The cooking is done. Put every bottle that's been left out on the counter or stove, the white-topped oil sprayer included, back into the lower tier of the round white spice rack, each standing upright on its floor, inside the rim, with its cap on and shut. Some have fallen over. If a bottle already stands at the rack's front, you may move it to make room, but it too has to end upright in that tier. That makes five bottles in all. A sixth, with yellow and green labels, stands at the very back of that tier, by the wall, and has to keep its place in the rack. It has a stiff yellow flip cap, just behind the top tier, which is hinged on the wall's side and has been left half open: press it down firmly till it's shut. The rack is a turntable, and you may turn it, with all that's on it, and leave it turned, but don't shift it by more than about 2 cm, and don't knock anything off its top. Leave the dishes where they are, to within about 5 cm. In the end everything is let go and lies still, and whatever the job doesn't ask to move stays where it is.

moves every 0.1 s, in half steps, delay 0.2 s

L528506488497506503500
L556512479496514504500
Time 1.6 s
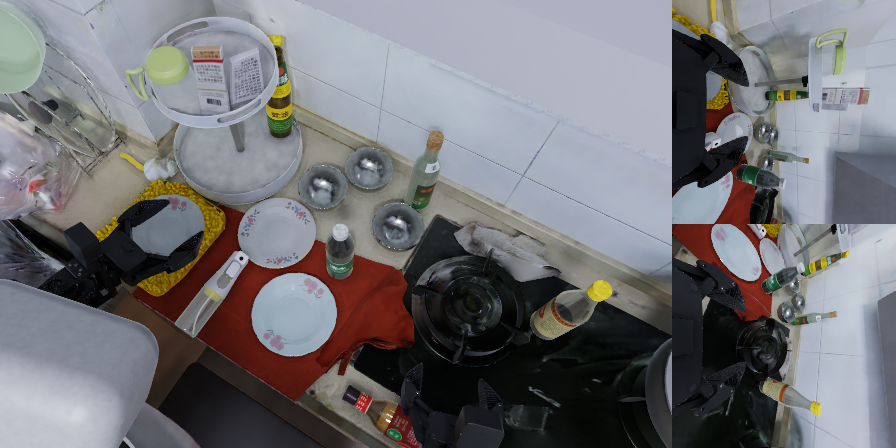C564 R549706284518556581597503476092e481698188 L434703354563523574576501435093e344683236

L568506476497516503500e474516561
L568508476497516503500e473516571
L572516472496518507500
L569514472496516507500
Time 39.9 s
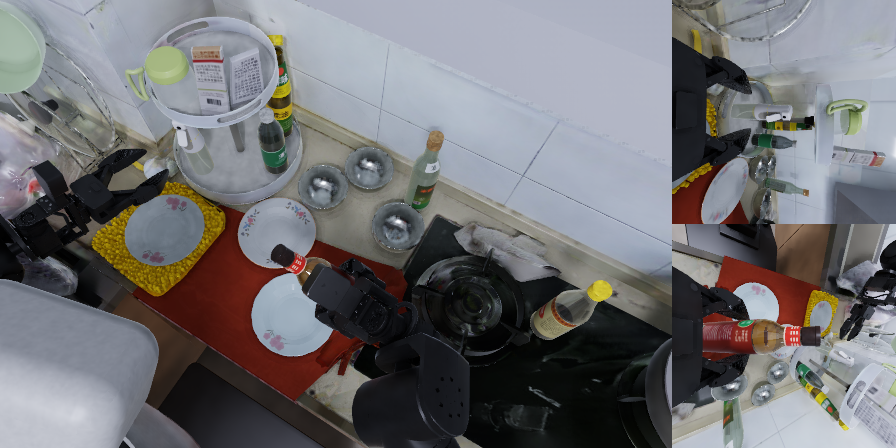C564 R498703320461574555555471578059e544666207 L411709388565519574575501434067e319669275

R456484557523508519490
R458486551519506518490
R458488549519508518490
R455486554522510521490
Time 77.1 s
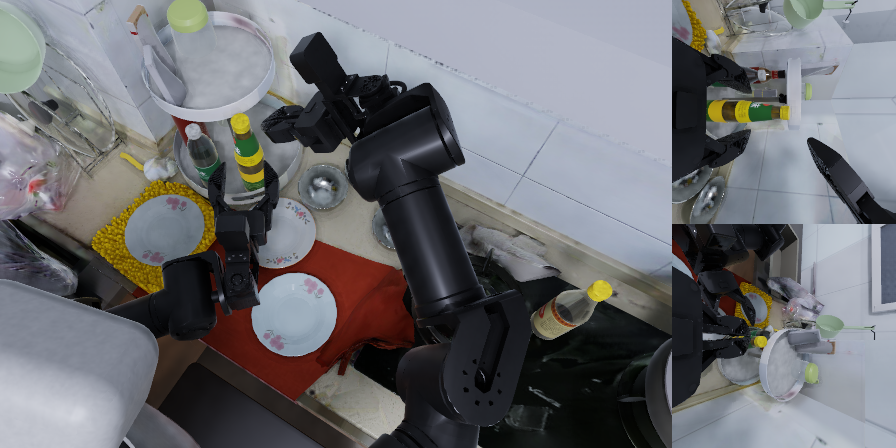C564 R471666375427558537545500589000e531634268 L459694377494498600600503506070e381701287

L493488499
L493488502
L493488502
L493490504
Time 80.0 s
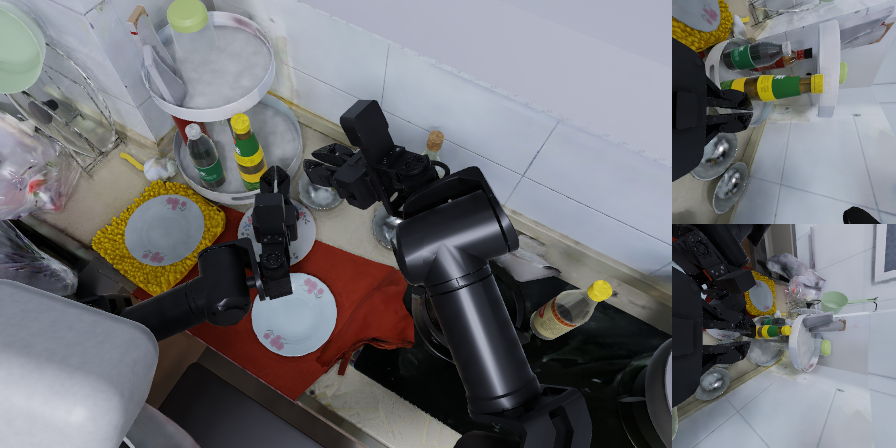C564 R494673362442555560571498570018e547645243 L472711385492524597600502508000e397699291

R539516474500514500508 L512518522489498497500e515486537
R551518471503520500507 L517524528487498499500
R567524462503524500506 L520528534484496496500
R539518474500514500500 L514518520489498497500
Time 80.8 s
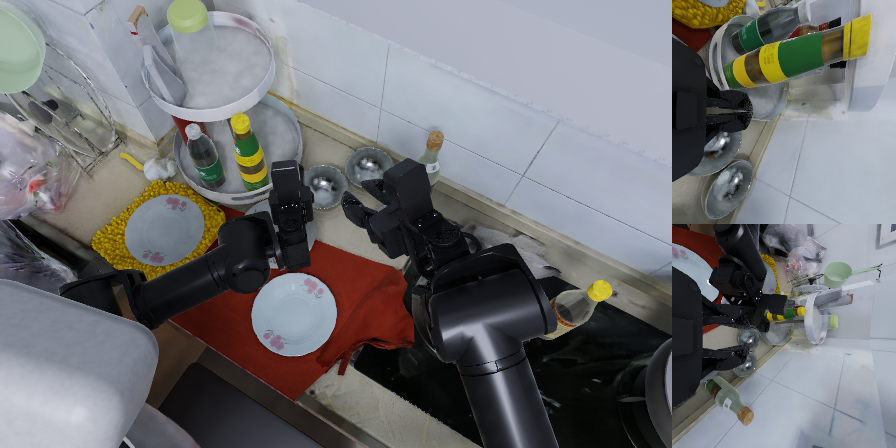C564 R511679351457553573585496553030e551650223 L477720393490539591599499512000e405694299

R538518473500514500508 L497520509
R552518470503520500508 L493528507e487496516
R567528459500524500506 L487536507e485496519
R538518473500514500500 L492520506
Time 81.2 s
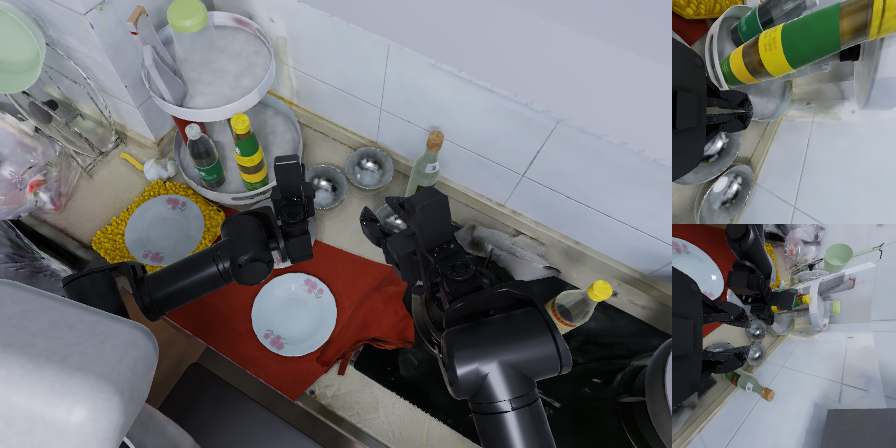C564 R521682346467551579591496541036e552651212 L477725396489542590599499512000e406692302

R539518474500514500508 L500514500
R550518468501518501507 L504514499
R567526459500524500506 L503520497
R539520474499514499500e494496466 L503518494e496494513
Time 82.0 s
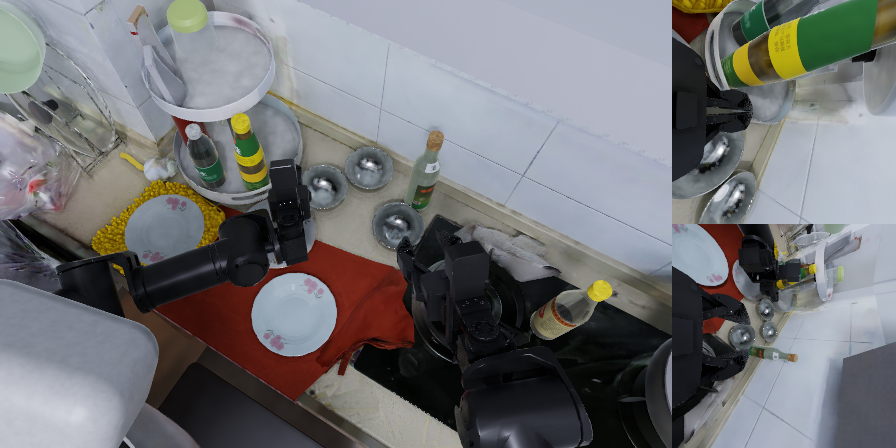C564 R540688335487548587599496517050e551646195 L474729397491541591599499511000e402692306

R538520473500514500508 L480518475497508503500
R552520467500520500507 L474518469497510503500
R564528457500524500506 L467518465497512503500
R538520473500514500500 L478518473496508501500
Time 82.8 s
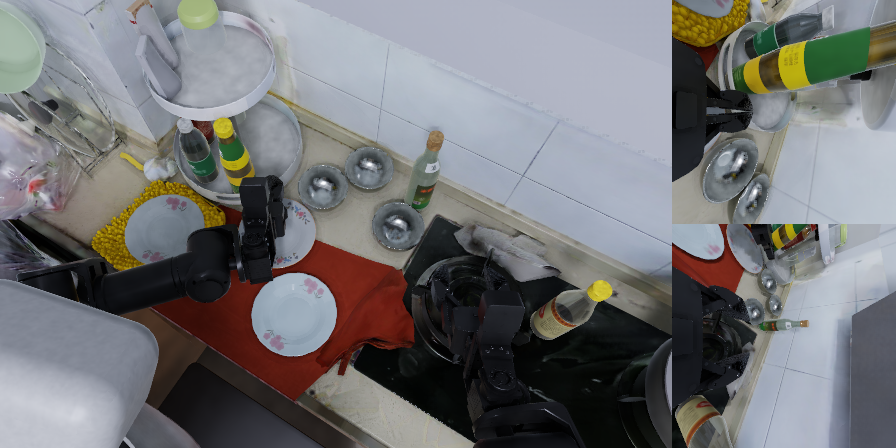C564 R560695322511545588599497489065e549636184 L465729388502541591600498498000e382696303

R542524471497514500508 L476518479496510504500e460506481
R555520467501520501507 L470516476497514503500e447504477
R566530455500524500505 L459518474497514503500
R539524468499514499500 L471518483497508503500
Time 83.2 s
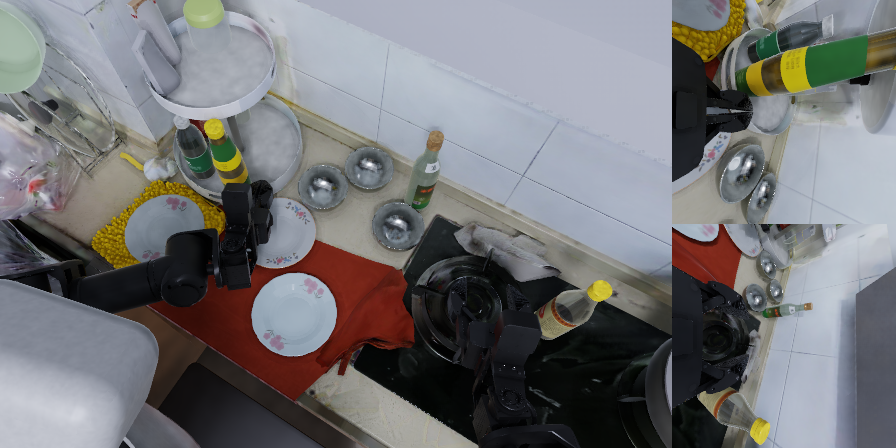C564 R568698318520545587598498479070e549633182 L461729385509540591600499491000e374696302

R539522471500514500508 L472518486496510501500
R555520467501520501507 L467518482496514501500
R566530455499524501506 L456518482496514504500
R541520473499516499500 L472516486496510504500
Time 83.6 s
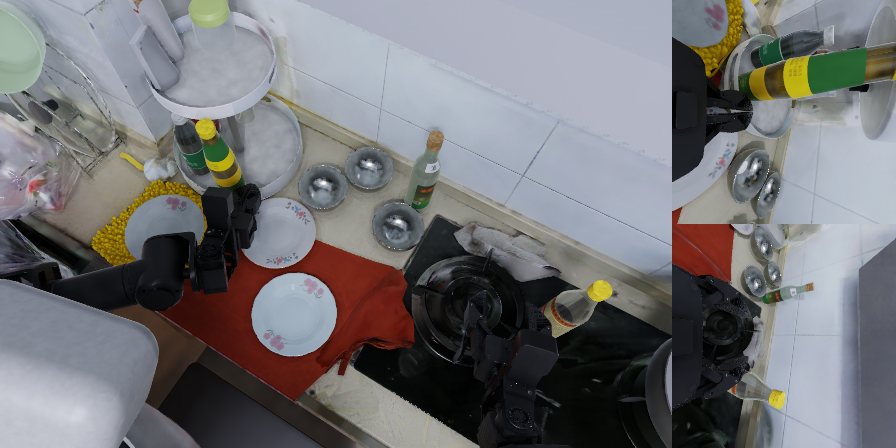C564 R577701312530543585594499467077e549631181 L455729383516540590599499483000e363694301

R541520473499514499508 L470516491497510503500
R553520468503518500507 L466516489496514501500e446480492
R567528457500524500506 L455518489497514503500
R539522471499516501500 L467516491497508503500
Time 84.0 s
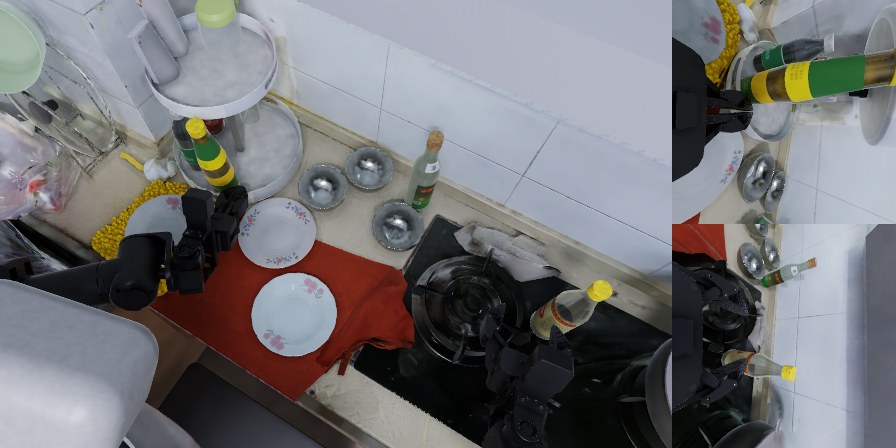C564 R589705305542542580589499454085e549632181 L449729382525540588596499474000e352690301

R538520492500512500500 L460516495496512504500
R550526504501512499500 L450516496497518503500
R540518502501508499500 L455516498499512504500
R528506502501506499500 L458518501496510504500
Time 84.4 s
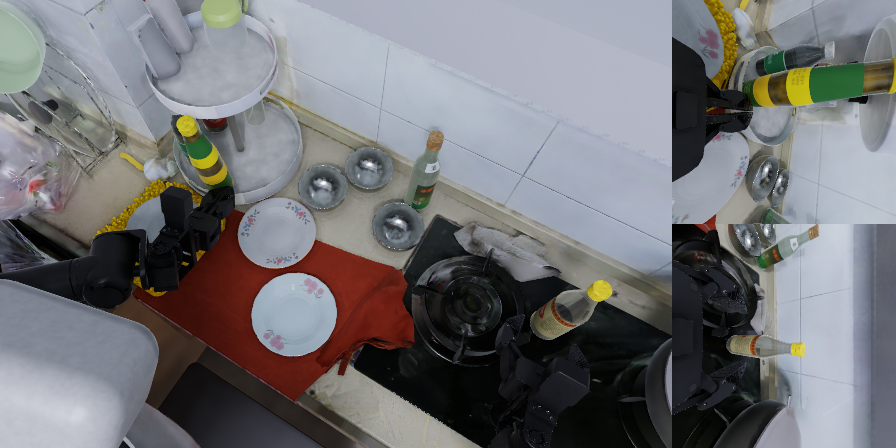C564 R597711302550543575583500445088e548635181 L442729382533540585593499464000e342684301

R523504503 L462516502496514501500
R521506501500504500500 L456516505499514504500
R514502500 L469516500497508506500
R508498500 L475516503496506504500
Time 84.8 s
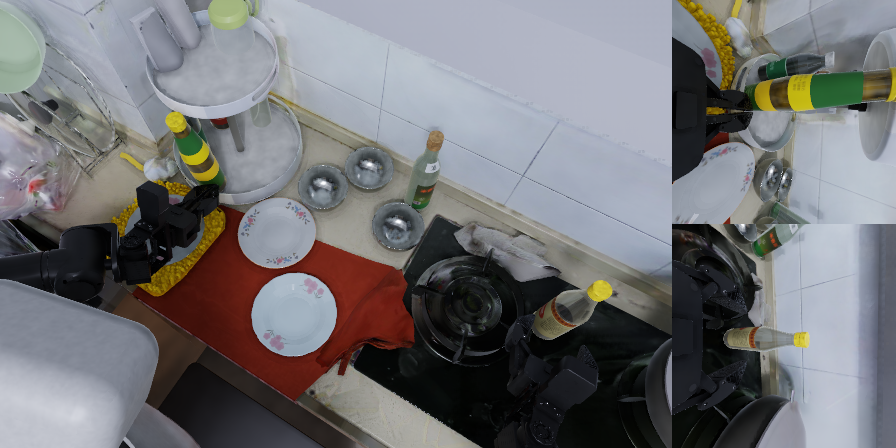C564 R602713302552542574582500442088e548640182 L435729383541540582590499456000e333675303

R504498499 L477516500497506503500
R504500499 L475516503497506503500
L477516503
L479516502497504503500
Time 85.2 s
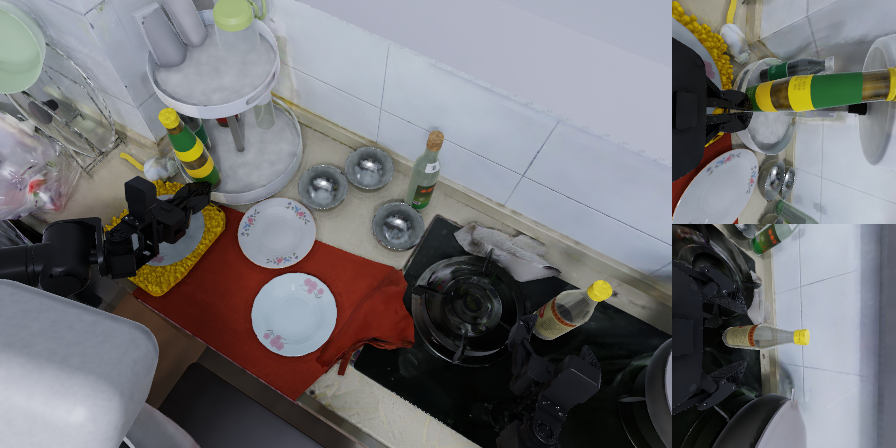C564 R602713302552542574581501442088e548641182 L432729384544541580588500452000e329671304

L482516502
L482516502497504503500
L483516500
L482516499
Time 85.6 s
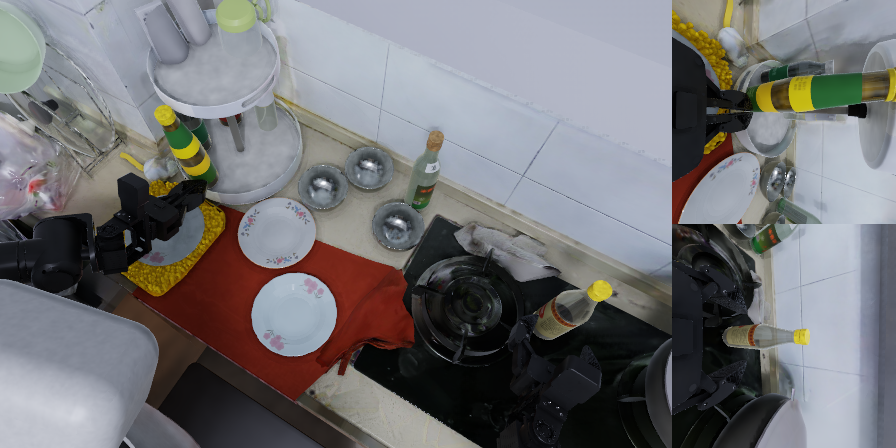C564 R602713302553542574581500442088e548641182 L430729386546540579586500450000e327667304

L486516497
L491516494
L493516496
L493516496
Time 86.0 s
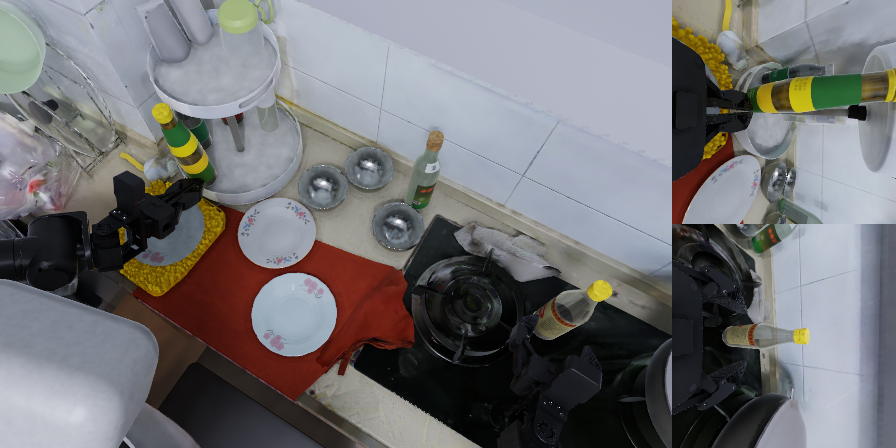C564 R602713302553542574581500442088e548641183 L428729386547540579586500449000e326665305

L494516494
L494516494
L493516496
L493516496
L494516494
L494516494
L493516496
L494516494
L494516494
R513518521 L490494485
R526536539 L487474476497502503500
R523524534 L494474480
R529514536 L481462488501504499500
R536518546 L462454485501506499500
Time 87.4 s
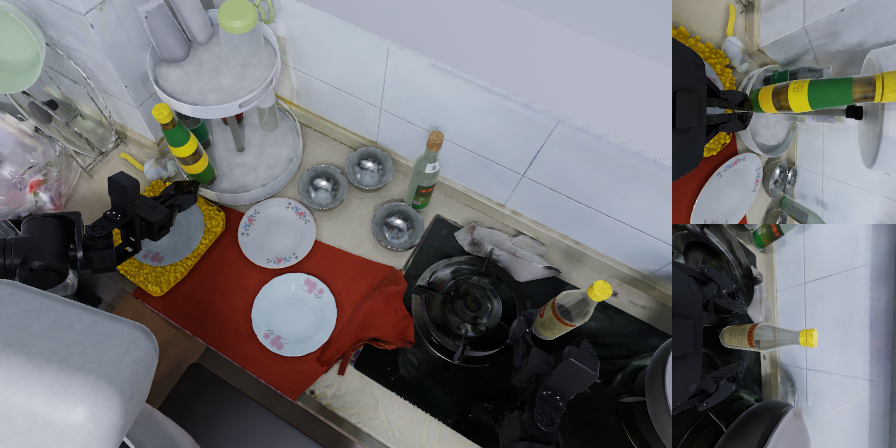C564 R605718306552543574582500442088e547648186 L427726384547542578586500448000e324660306

R527516541 L467460488501506501500
R516504518501502499460 L462470488501510501500
R503500503500502500460 L452468489503510500500
R499502499500500500460 L449472492503510503500
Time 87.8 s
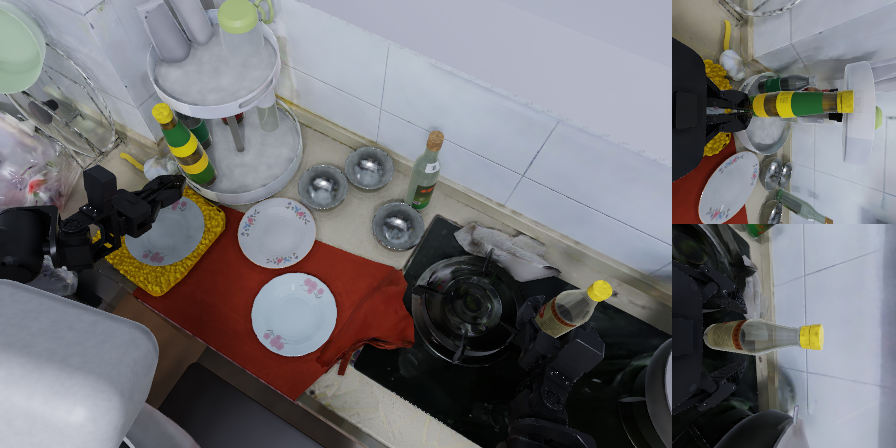C564 R610721314553542574581500442085e547656192 L421717382550540577584499446000e321644312

R497500500500500500460 L466494489499508504500
R499500501500500500460 L470498491499506504500
R499500501500500500460 L470490493500504500500
R499500501500500500460 L470488496501504501500
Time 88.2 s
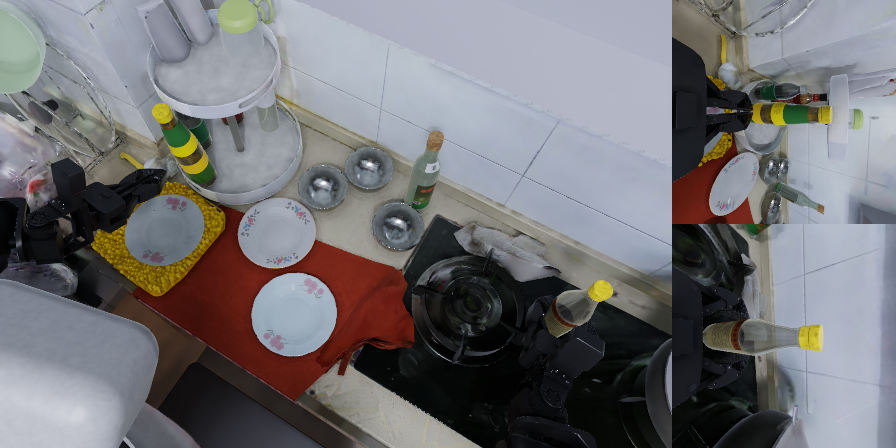C564 R611721314553542573581500441061e547657193 L414711381555538575581500441000e326624322

L475492498500504503500e519466512
L479492499
L482496499500502500500
L484498496
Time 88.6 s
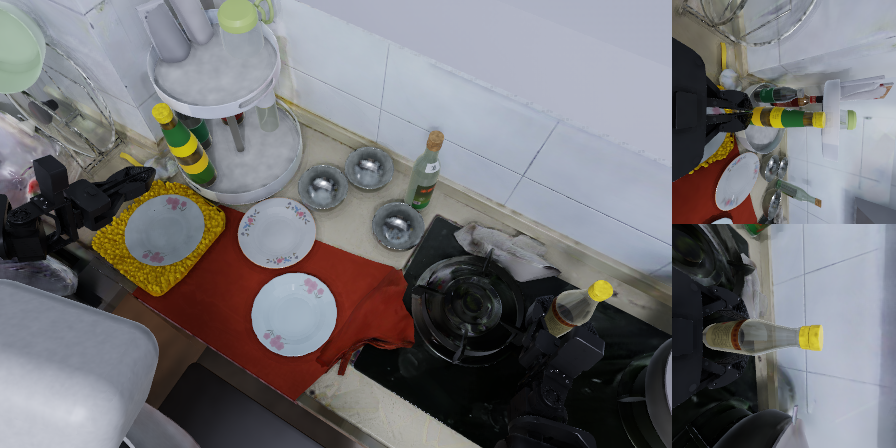C564 R611721314553542573581500441061e547657193 L409708380557537573579500439000e329617324

L486498497501502501500
L487496499
L487496502
L489496500500502500500
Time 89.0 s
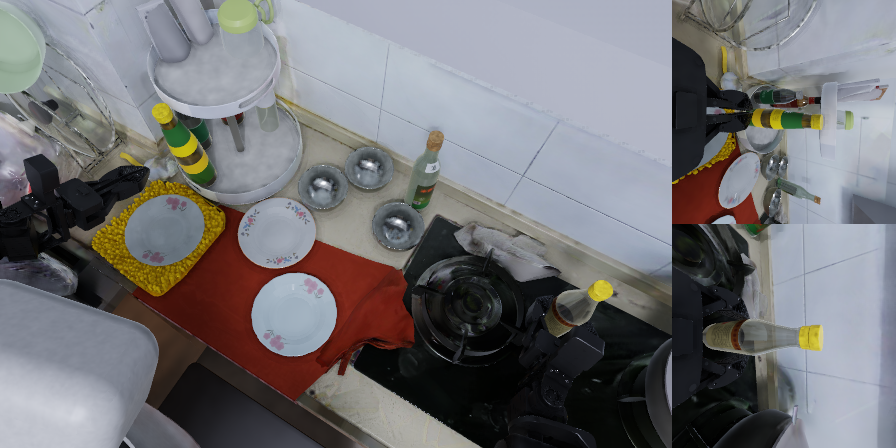C564 R611721314553542573581500441061e547657193 L407707380558537573578500438000e330615325

L493498499
L493502502
L496502501
L496502501
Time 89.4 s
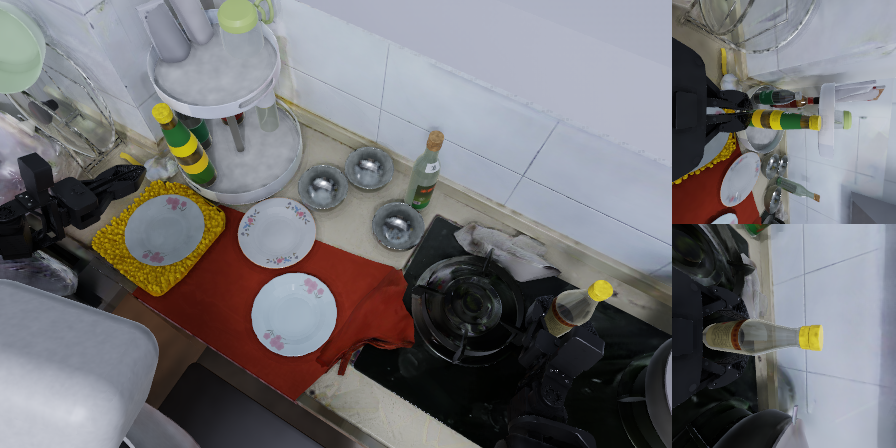C564 R611721314553542573581500441061e547656192 L406706380559537572577500437000e331613325

L496502501
L497502500
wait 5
R500460500
R500420500
R502386507
R502374516506498497490
R475414531506494497490
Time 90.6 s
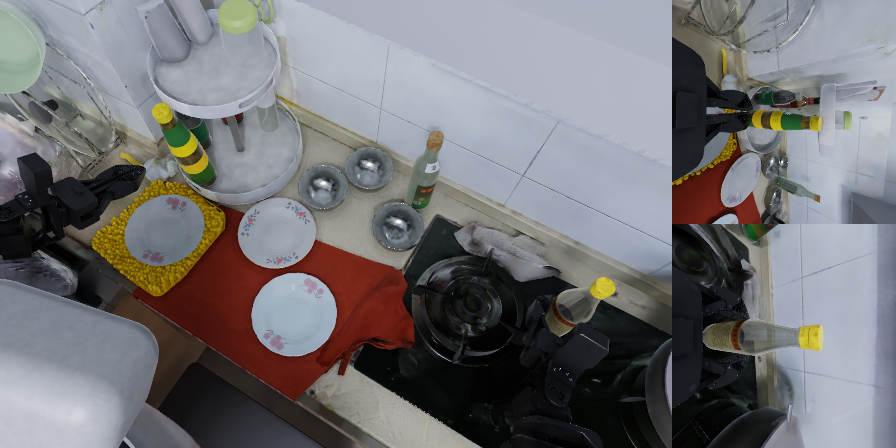C564 R609711313553544572581500441061e548651190 L405706380559537572577500437000e331613325

R458450543507494496490
R441476549507492498490
R466482532506494500490
R469486532504494499490
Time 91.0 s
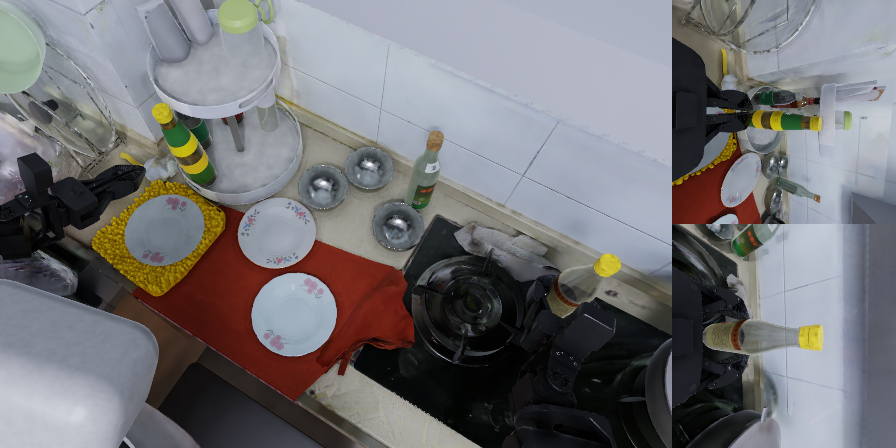C564 R601702320550542576583501445061e549648190 L405706380559537572577500437000e331613325

R461492540506494497490e492536514
R443496550507492498490e489544520
R462492536506494500490
R465490533504494499490
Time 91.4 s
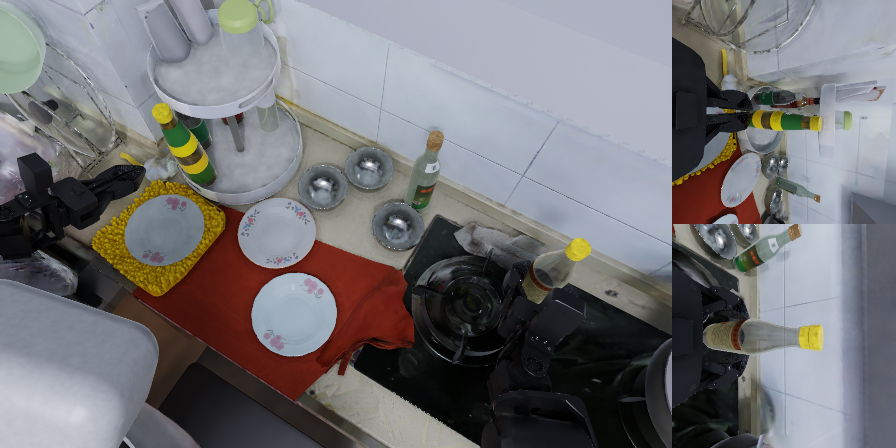C564 R593702326547541579586501449061e548652192 L405706380559537572577500437000e331613325

R457488539506492497490
R440492548507490501490
R459492533506494500490
R461488534506494500490
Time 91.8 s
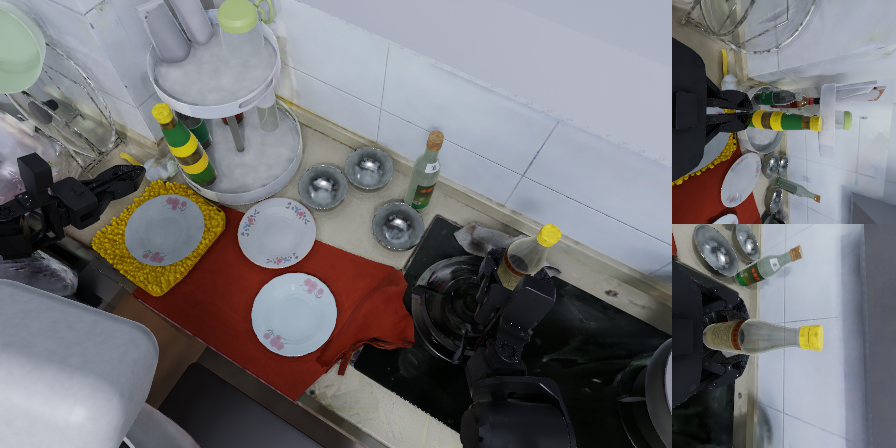C564 R584703333542539582588502453061e547657196 L405706380559537572577500437000e331613325

R450494537504490501490
R436498543504488501490
R455500529503492500490e487528516
R457492530504492501490e487526516
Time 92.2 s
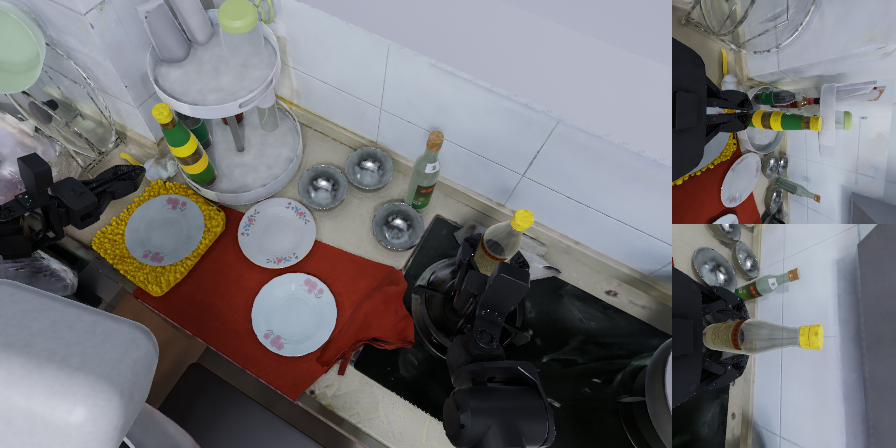C564 R572703341536537586592504460061e545662200 L405706380559537572577500437000e331613325

R454482536507490501490
R440484542507486501490
R458486532504490501490
R458486532506490503490
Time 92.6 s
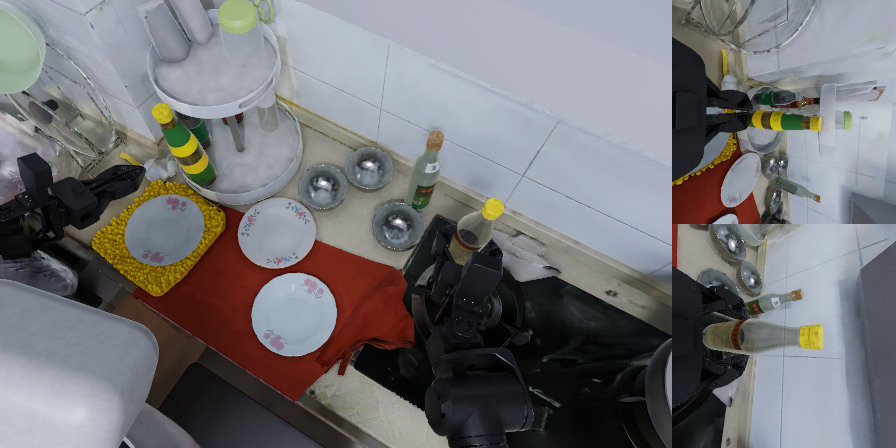C564 R561704347529536589594506467061e543667204 L405706380559537572577500437000e331613325

R451482536506490503490
R438484540506488503490
R458484529506490503490e488520519
R458484529506490503490e485522519
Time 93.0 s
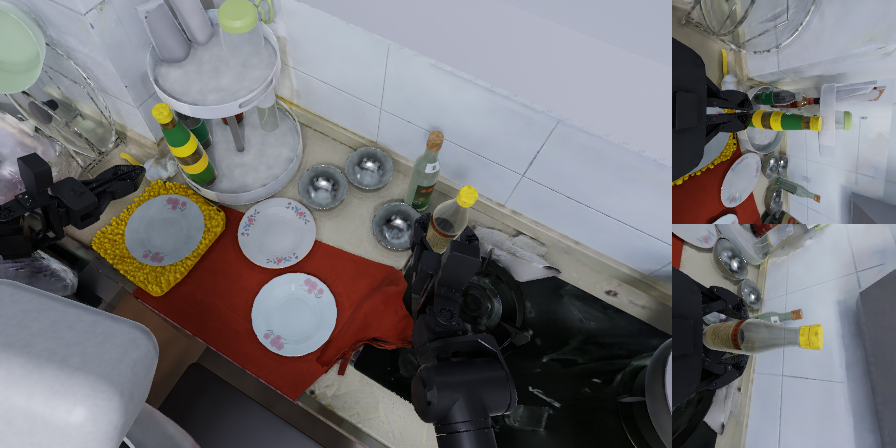C564 R552704352522535591596509474061e542670207 L405706380559537572577500437000e331613325

R454484533506490503490
R440484539507486504490
R461484529506490503490
R461486529504490501490
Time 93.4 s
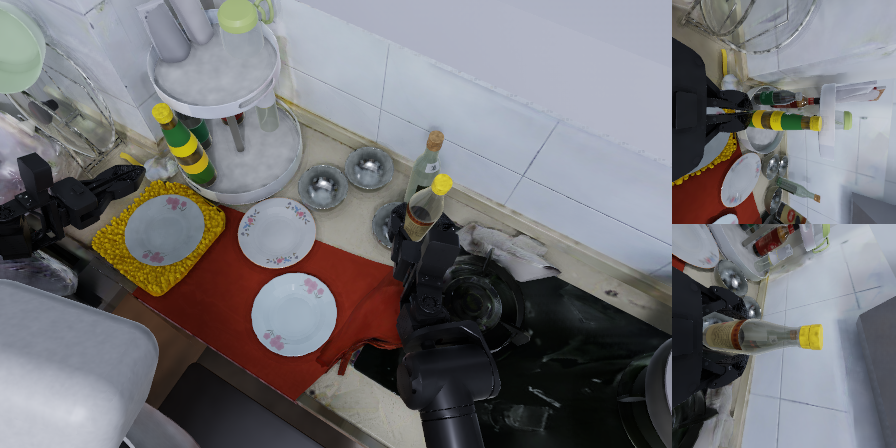C564 R541703358513534593598512482061e539673212 L405706380559537572577500437000e331613325

R452486535504488501490
R437484539507486504490
R461486529506492503490e482518524
R461486529506492503490e481518526
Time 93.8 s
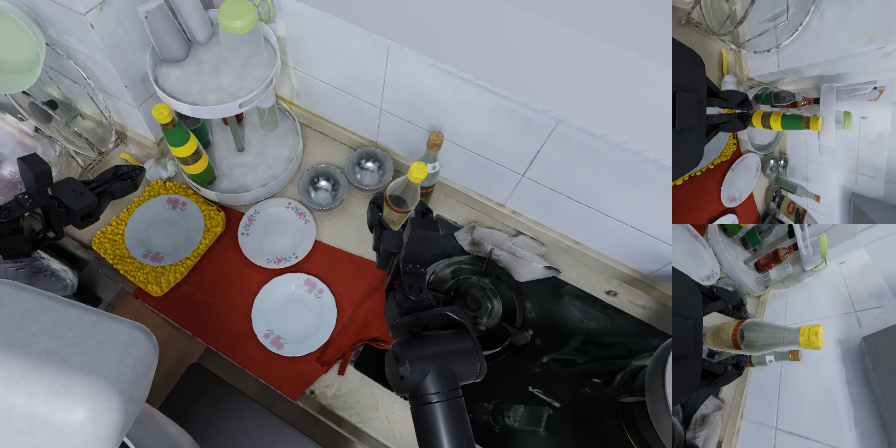C564 R528703365502532595599514493061e537676218 L405706380559537572577500437000e331613325

R452486535506488503490
R440486539504486504490
R461486529503490503490
R459484530506490503490
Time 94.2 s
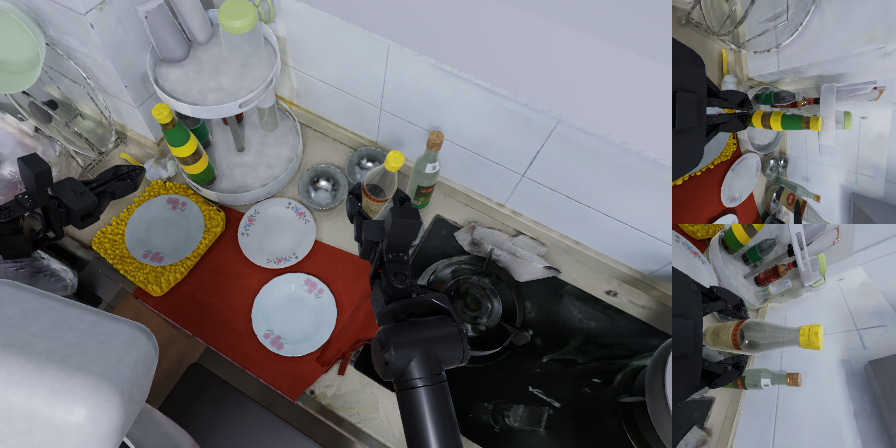C564 R517702371494530595599517501061e533679223 L405706380559537572577500437000e331613325

R452486535506490503490e476514533
R434484539507486504490
R458484529504490504490
R464484529506492503490
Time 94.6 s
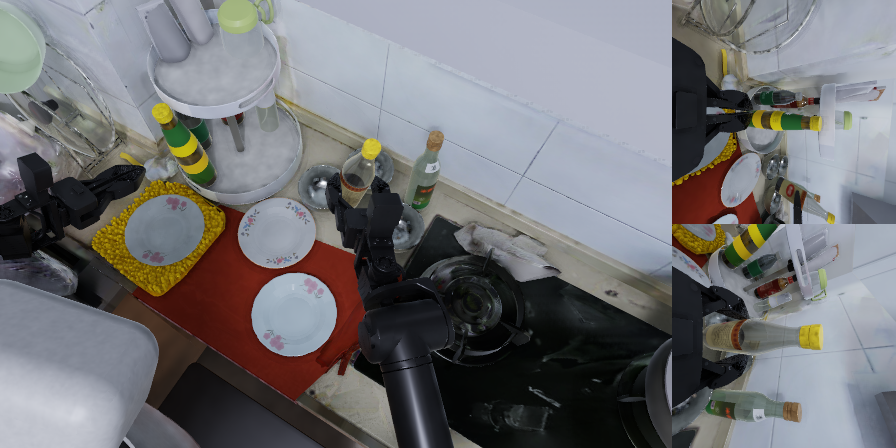C564 R506702377484528595598519511061e530681230 L405706380559537572577500437000e331613325

R451484536506488503490
R437484539506486506490
R459484530504492504490
R469484526506494503490
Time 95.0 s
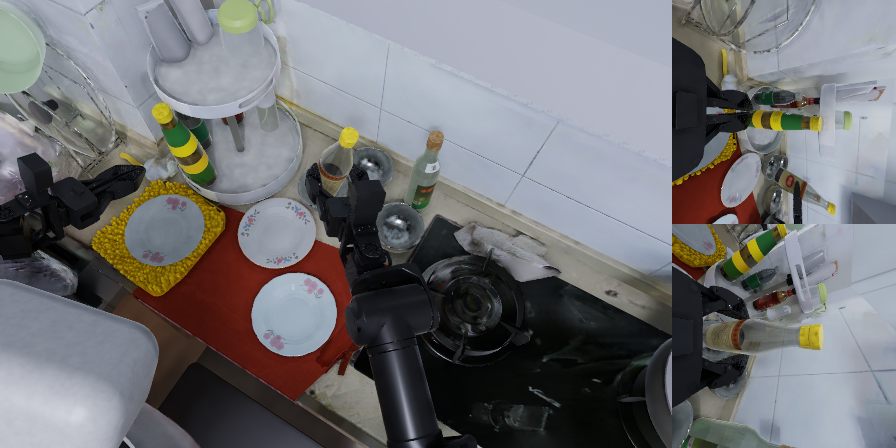C564 R495701383476526594596521519061e526682236 L405706380559537572577500437000e331613325

R471486524504492501490e479506524
R471486522504492501490e478504523
R479484519504496504490
R487486516
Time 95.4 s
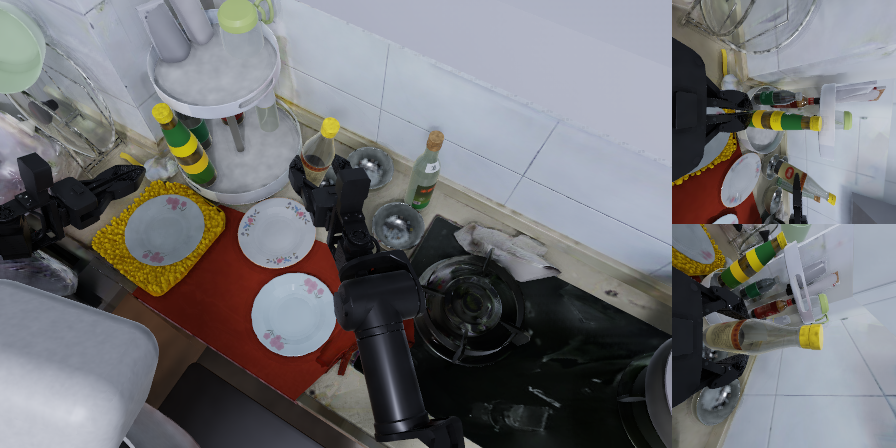C564 R489701386471524592595521524061e523682241 L405706380559537572577500437000e331613325

R487484513504496501490
R490484513
R495488511
R493486510504498501490
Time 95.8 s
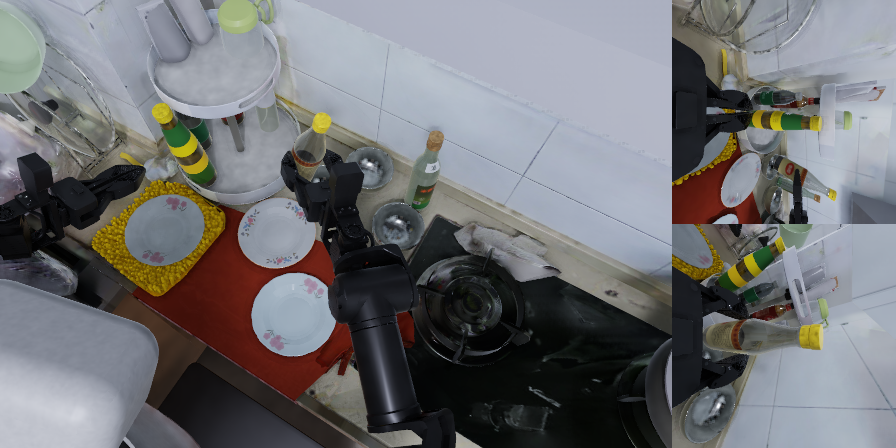C564 R485701388468523592594522527061e521682243 L405706380559537572577500437000e331613325

R493486510
R496486510
R494486509503498503490
R499486507
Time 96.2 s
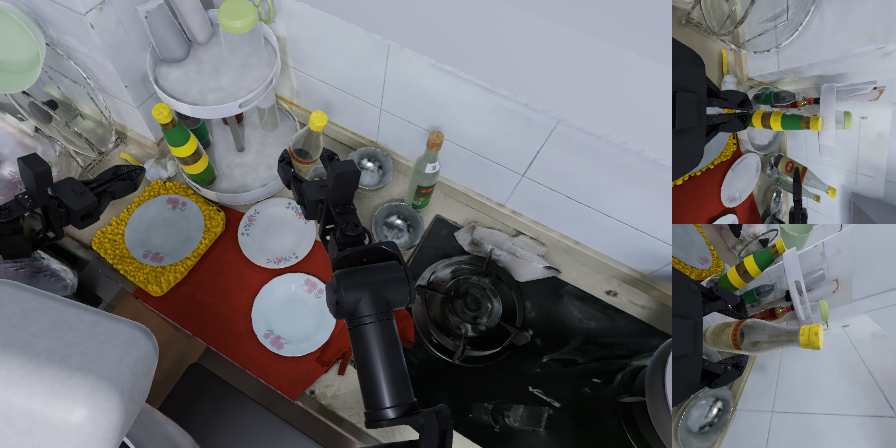C564 R483701389466523591593522529061e520682245 L405706380559537572577500437000e331613325

R503486506
R503486506
R503486506
R503490503
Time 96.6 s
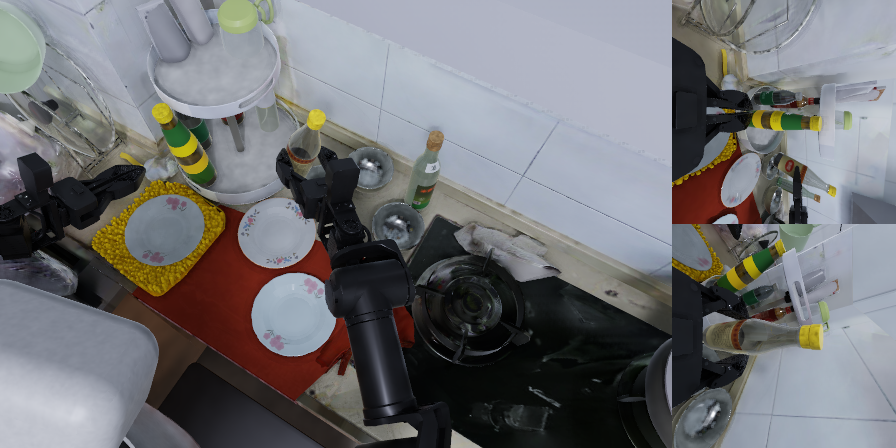C564 R483700390465522591593523530061e520682245 L405706380559537572577500437000e331613325

R503490503
R503490503
R503490503
R503490503
R503490503
R501492501
R501496501
hold
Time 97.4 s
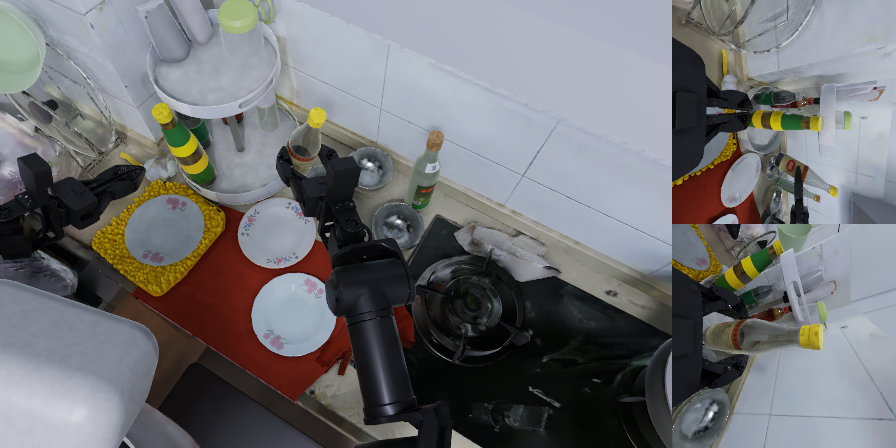C564 R483699390465521591593523530061e519682246 L405706380559537572577500437000e331613325

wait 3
R481500523
R461502546
R454502547
R458508549
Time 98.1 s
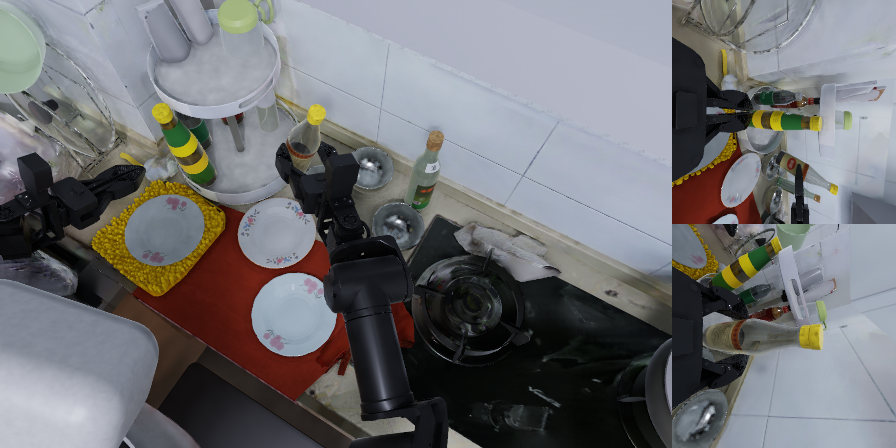C564 R481699393466521592593523529061e517681248 L405706380559537572577500437000e331613325

R460512553
R458510546
R474532527499500496490
R489558514497500494490e483488520
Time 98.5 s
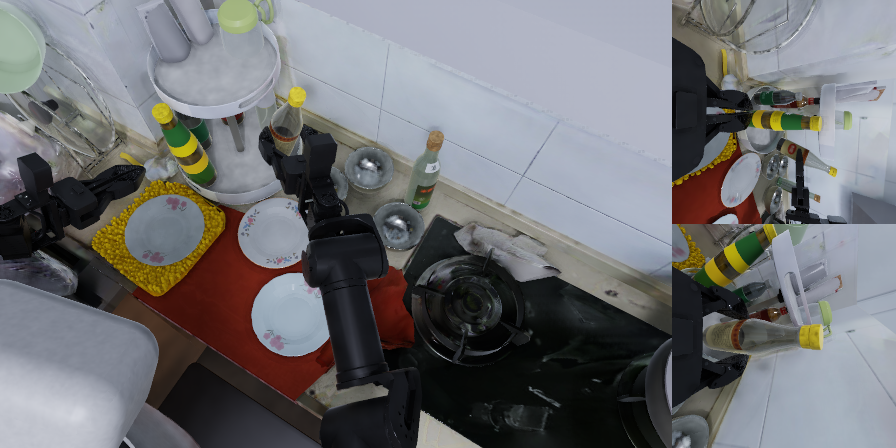C564 R472700404465521592593523530061e509679258 L405706380559537572577500437000e331613325

R494550503e497490511
R496544499497500494490
R497538500498500493490
R496548499496500493490
